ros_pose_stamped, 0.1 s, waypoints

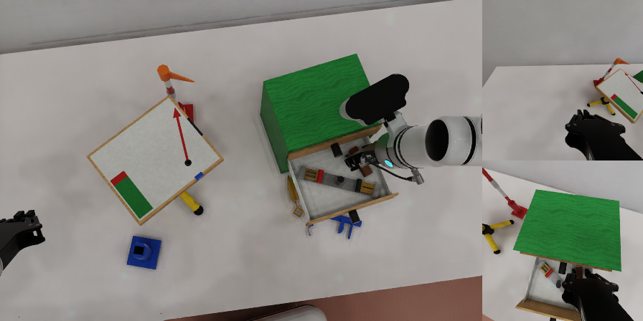R 358 -248 86, 25 6 -97, 26 -97 1, 28. L 343 291 232, 53 -8 -85, -14 -99 1, 8. Camera 171 13 935, 25 -6 -97, -23 -97 0
right_pose: {position: {x: 0.3581, y: -0.2483, z: 0.0861}, orientation: {x: -0.983, y: -0.131, z: -0.129, w: 0.012}}
right_gripper: {position: 0.0279}
left_pose: {position: {x: 0.3428, y: 0.2911, z: 0.2315}, orientation: {x: 0.958, y: -0.067, z: 0.276, w: 0.024}}
left_gripper: {position: 0.0078}

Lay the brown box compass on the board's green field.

right_pose: {position: {x: 0.3583, y: -0.2464, z: 0.0830}, orientation: {x: -0.983, y: -0.131, z: -0.130, w: 0.013}}
right_gripper: {position: 0.0284}
left_pose: {position: {x: 0.3432, y: 0.2911, z: 0.2318}, orientation: {x: 0.959, y: -0.067, z: 0.276, w: 0.025}}
left_gripper: {position: 0.0065}
